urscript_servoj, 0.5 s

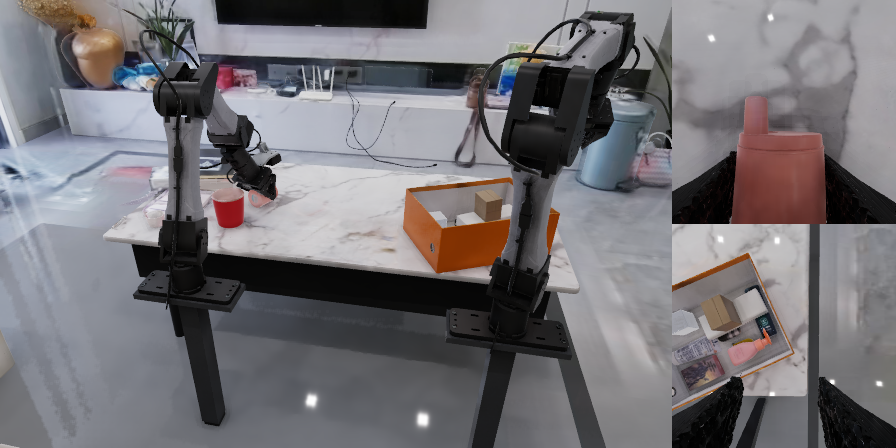R joints -27 79 92 -78 -12 -25, 279 -413 279, 46 -1 -89, 0 -100 1, 54. L joints 5 111 65 -17 16 23, 434 299 26, 45 -25 -86, -40 -91 5, 55. Camera -706 -149 602, 85 18 -49, 21 -98 0
servoj([-0.4719, 1.3738, 1.6081, -1.3686, -0.2020, -0.4355]) # right
rq_move(109) # right
servoj([0.0863, 1.9324, 1.1258, -0.2958, 0.2867, 0.4100]) # left
rq_move(106) # left

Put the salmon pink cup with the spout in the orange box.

servoj([0.0440, 1.8313, 1.2213, -0.4985, 0.2766, 0.3773]) # left
rq_move(167) # left
